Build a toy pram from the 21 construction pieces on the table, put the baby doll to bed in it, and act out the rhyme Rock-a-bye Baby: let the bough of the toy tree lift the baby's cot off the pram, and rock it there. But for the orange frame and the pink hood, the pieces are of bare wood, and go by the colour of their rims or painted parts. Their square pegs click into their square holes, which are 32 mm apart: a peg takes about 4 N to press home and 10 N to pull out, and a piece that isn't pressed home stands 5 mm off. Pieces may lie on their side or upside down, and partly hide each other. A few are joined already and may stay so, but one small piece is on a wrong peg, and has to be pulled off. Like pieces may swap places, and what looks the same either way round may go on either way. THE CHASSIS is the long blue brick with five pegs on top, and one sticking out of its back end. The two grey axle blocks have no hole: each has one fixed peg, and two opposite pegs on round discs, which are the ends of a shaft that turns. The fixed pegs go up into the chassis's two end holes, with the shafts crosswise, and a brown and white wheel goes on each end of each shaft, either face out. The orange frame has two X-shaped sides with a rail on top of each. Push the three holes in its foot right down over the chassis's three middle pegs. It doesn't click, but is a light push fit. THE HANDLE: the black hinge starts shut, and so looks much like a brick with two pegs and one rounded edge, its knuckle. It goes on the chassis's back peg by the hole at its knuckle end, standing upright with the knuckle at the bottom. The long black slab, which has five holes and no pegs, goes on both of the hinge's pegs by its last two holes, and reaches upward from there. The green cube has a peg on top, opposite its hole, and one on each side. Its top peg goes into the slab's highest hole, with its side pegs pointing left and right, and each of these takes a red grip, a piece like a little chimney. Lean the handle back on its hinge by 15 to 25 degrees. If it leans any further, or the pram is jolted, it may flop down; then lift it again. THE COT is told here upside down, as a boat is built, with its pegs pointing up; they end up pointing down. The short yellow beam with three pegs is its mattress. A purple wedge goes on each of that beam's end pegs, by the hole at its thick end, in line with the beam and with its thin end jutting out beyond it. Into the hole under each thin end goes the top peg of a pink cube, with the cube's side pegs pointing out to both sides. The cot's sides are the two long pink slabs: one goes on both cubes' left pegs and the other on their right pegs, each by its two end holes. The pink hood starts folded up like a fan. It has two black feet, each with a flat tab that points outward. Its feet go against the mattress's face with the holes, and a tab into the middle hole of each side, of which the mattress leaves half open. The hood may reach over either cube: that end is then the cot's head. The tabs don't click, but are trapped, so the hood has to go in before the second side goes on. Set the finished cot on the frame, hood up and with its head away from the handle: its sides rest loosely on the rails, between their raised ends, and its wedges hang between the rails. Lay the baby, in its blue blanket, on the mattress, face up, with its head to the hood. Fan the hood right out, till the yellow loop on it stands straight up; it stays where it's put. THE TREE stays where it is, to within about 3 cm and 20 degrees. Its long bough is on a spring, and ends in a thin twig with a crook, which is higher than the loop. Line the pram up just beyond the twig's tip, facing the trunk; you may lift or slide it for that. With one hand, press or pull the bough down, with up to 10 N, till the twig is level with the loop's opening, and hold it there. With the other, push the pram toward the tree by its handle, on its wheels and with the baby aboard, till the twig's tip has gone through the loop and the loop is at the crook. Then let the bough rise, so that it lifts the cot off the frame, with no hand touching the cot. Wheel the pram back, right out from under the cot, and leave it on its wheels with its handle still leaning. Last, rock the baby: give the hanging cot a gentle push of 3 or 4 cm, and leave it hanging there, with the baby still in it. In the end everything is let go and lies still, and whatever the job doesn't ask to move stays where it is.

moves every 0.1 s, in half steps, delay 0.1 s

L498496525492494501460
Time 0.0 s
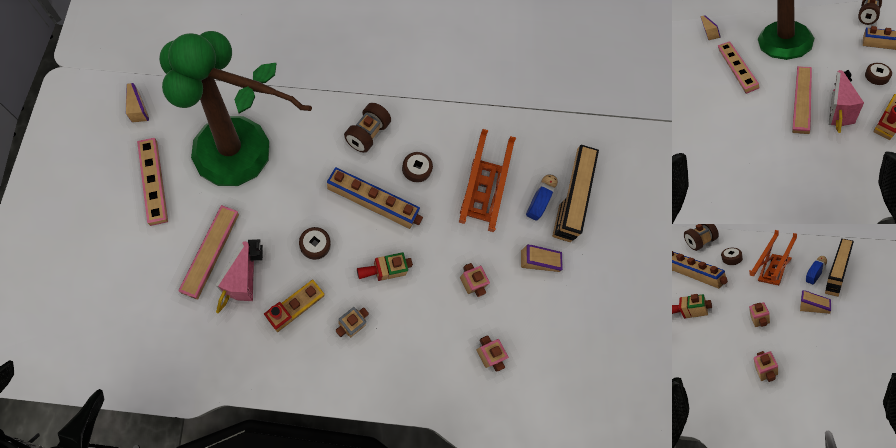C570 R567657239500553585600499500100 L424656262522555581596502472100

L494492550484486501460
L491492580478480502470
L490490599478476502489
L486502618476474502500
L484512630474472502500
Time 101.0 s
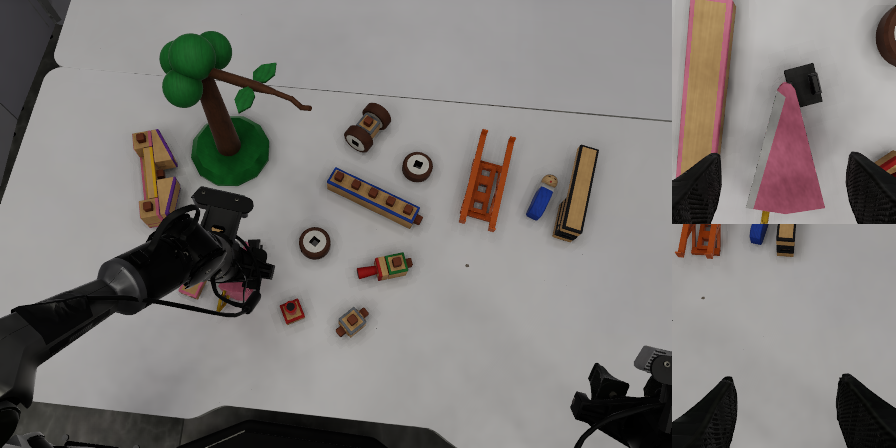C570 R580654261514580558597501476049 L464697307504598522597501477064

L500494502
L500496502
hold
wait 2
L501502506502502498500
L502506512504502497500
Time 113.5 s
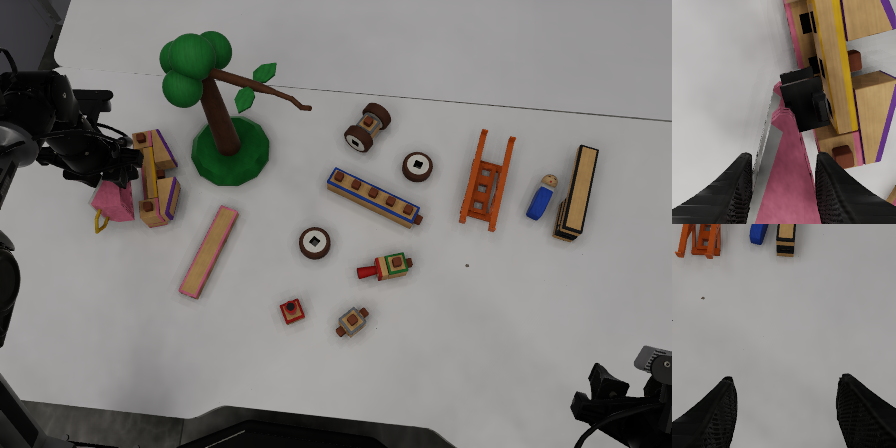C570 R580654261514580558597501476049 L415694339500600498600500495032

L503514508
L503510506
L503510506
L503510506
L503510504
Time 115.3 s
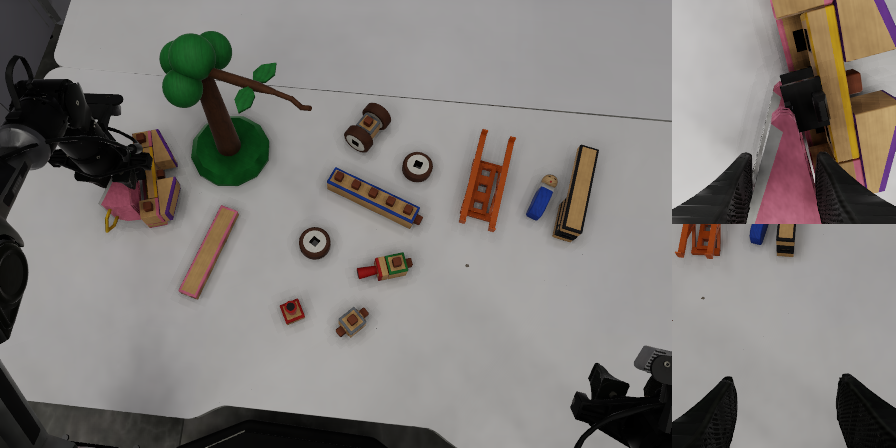C570 R580654261514580558597501476049 L416699341500600501600500495032

L498506490
L497506492
L497506492
L497504492
L497504494
hold
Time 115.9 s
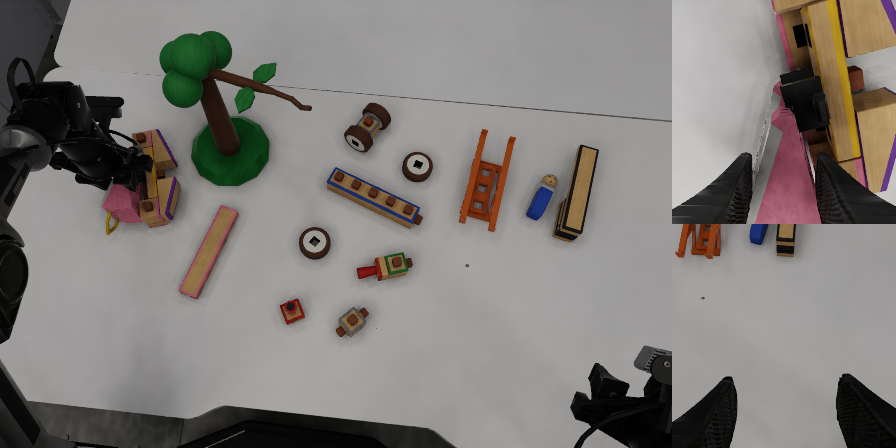C570 R580654261514580558597501476049 L416700340500600500600500495032

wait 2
L500502500
L502504500
L502506502
L504508501
L504510501
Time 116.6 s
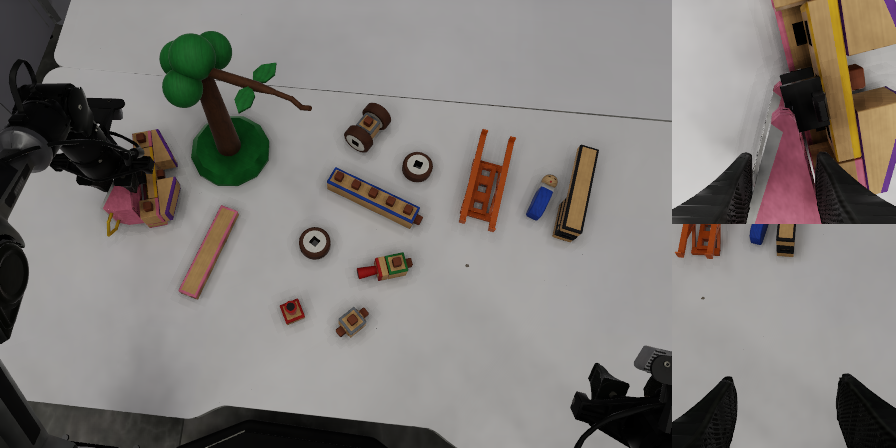C570 R580654261514580558597501476049 L417700340500600500600500495032

L504510499
L502512500
L502514500
L500514500
L500514500
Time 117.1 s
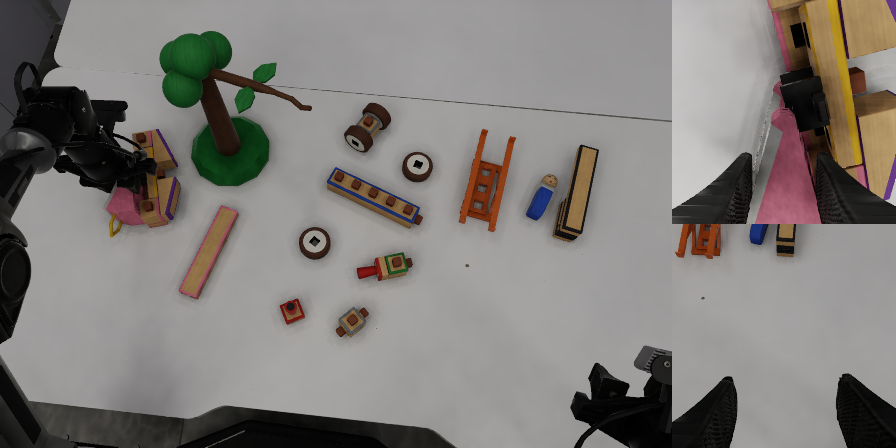C570 R580654261514580558597501476049 L417702340500600500600500495032

L502514500
L500514500
L500514500
L500514502
L500510500
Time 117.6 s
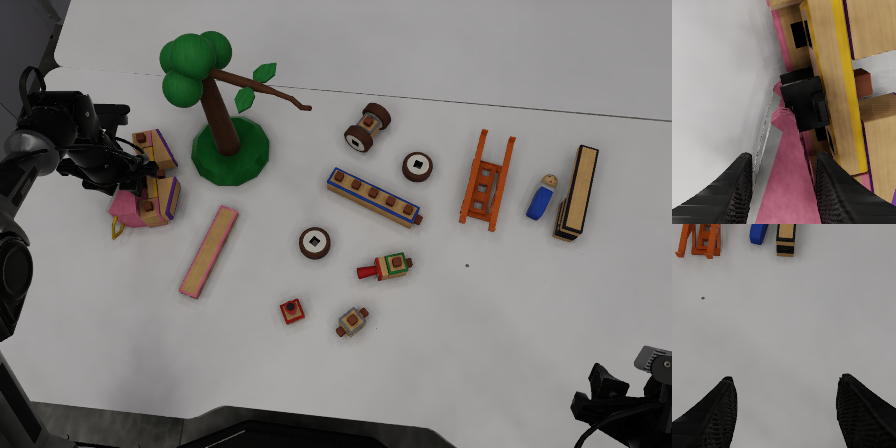C570 R580654261514580558597501476049 L417704340500600500600500495032

L500506500
L500506500
L500506500
L500506500
L500506500
L500500500
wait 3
L500500500500500500509
L500500500500500500509
L500500500500500500506
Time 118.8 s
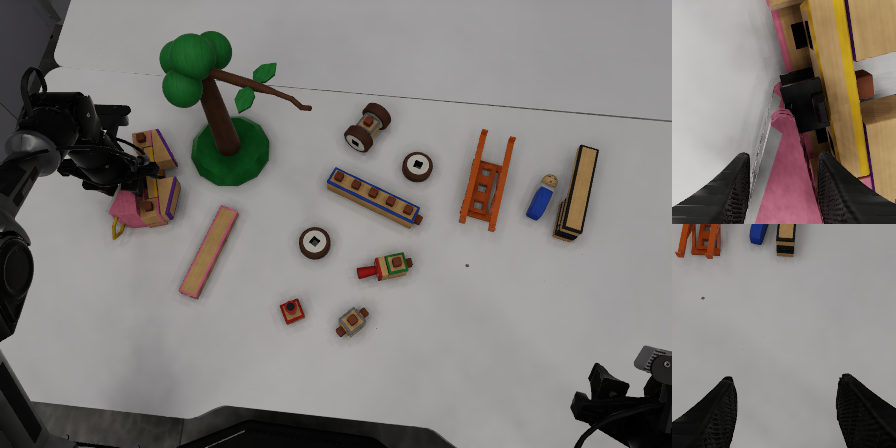C570 R580654261514580558597501476049 L417705340500600500600500495036

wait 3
L500474498
L500452498
L499432496
L499414494
L504414459502500500500
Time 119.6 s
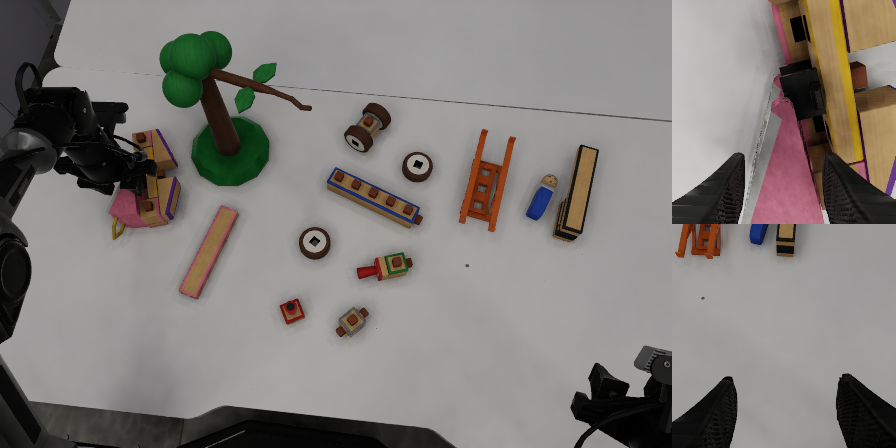C570 R580654261514580558597501476049 L417701340500600499600500495039

L508418424500502500500
L536444397506510501516
L561468385514518500516
L596498402528530498509
L618518424541538493500
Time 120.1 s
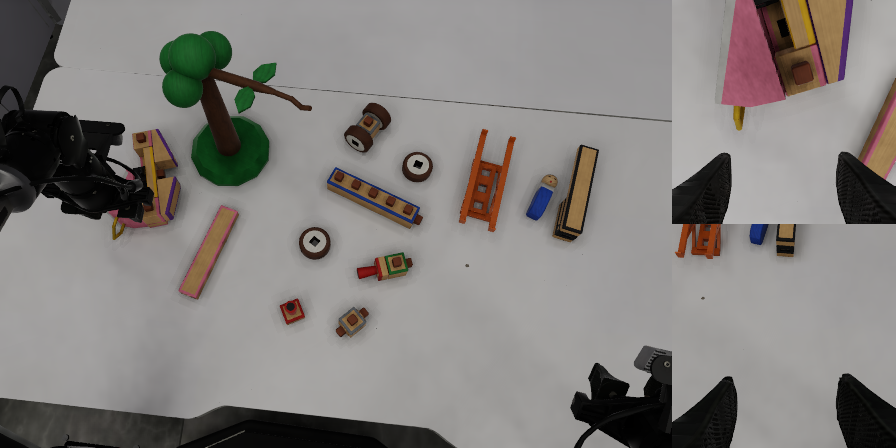C570 R580654261514580558597501476049 L424689322500600501599500488054

L623532458543540489500
L620538481541536487500
L595540523527524490500
L573542551515514494500
L544548558506506497500
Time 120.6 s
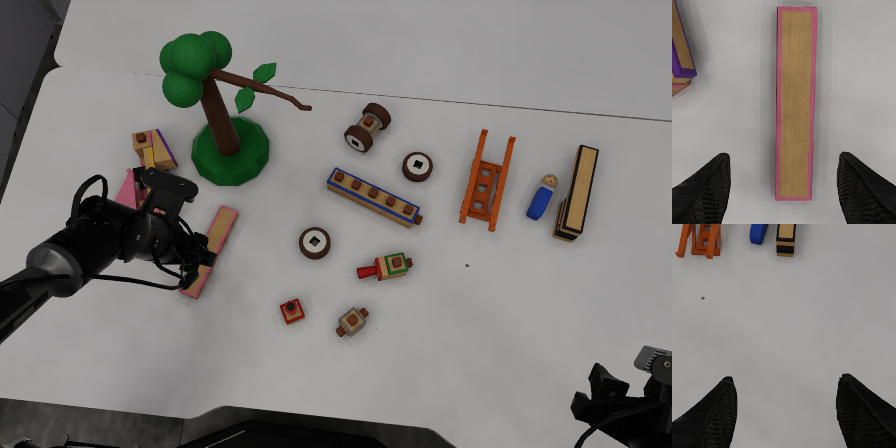C570 R580654261514580558597501476049 L446697314508597522593500464055

L527550554
L514530536
L508510523
L505496517
L505492515
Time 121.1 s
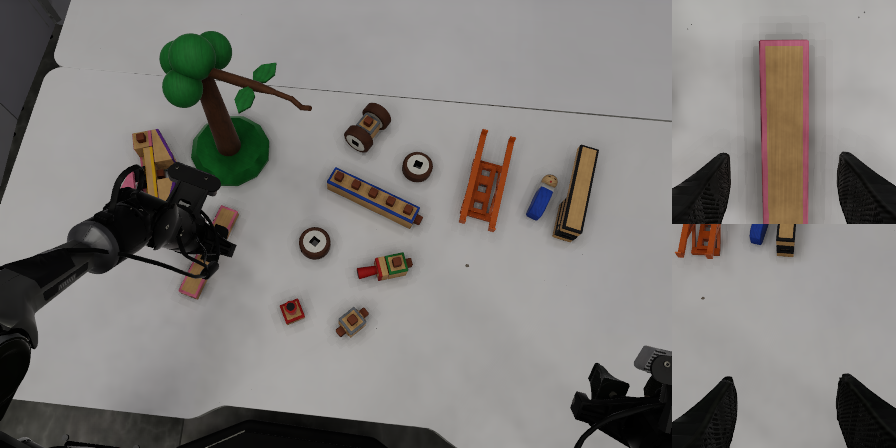C570 R580654261514580558597501476049 L450706320509597522593500463055

L504494514
L504494514
L502496510
L501498506
hold
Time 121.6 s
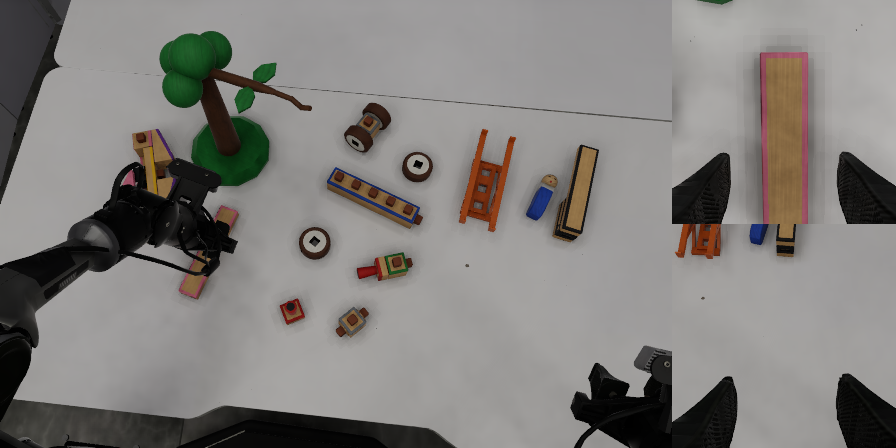C570 R580654261514580558597501476049 L451705321510597523593500463055

hold
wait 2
L504508501
L509516503
L509522505500502500500
L509522505
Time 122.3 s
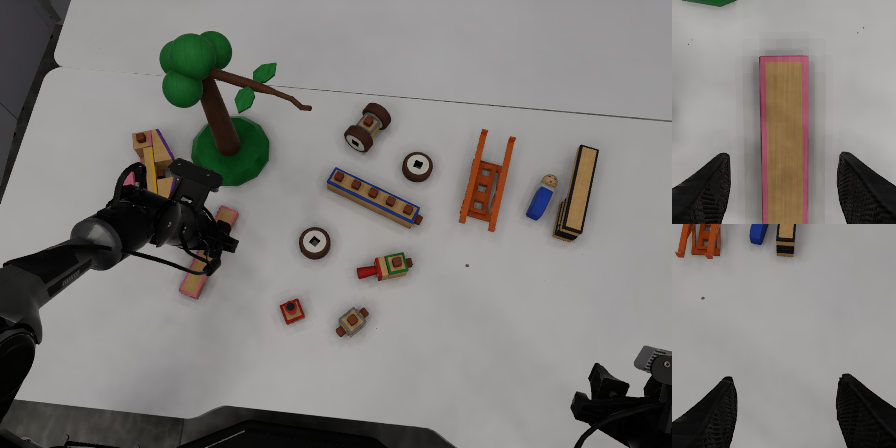C570 R580654261514580558597501476049 L451706322510597523593500462055

L509528505
L509534505
L507534505
L505532505
L503524504
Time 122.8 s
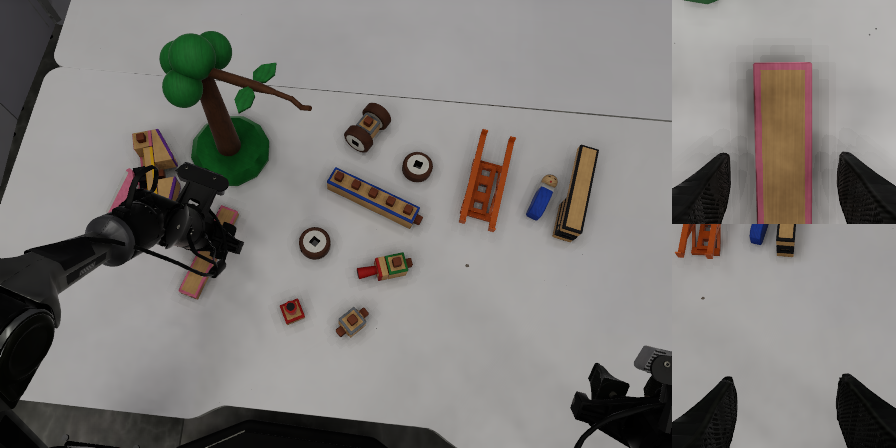C570 R580654261514580558597501476049 L452713323510597523593500462055

L502518502
L502510500
L502504500
L500502498500500502465
L500500498500500502465
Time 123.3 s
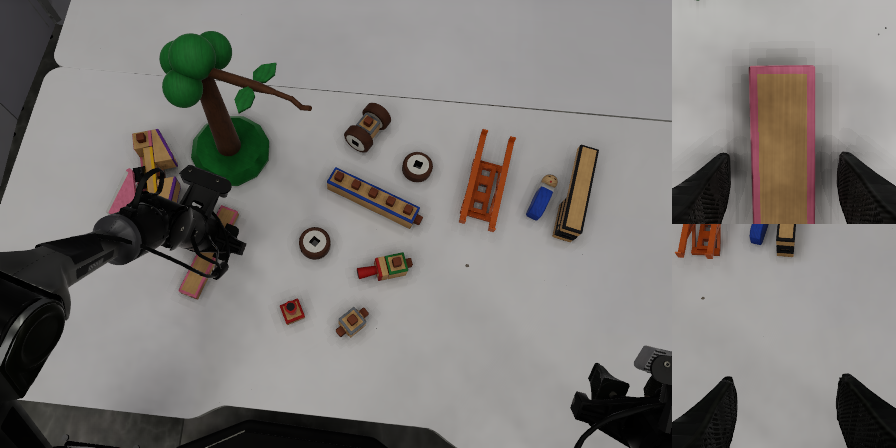C570 R580654261514580558597501476049 L452716324510597524593500462049

L500500498500500500478
L502500498500500500490
L502500498500500500490
L502500498500500500490
L502494498
L502486498
L502474498
L502460498
L502450498
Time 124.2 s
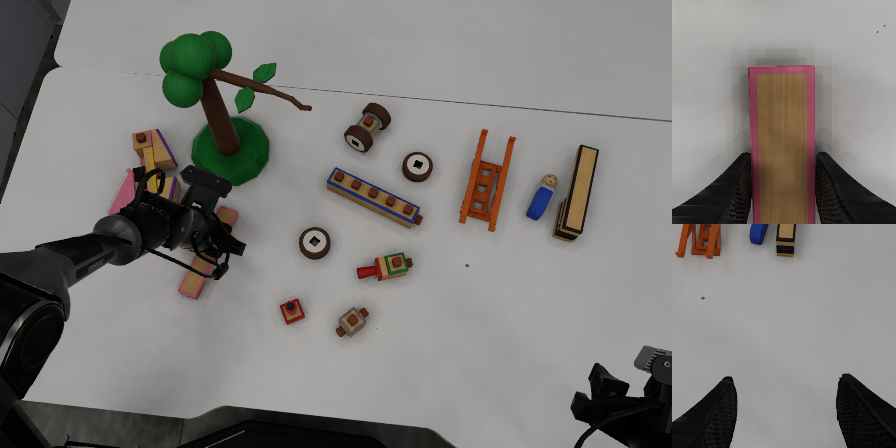C570 R580654261514580558597501476049 L452715323509597523592500462031

L504446499
L504460499
L502474500
L500484500
L500488500
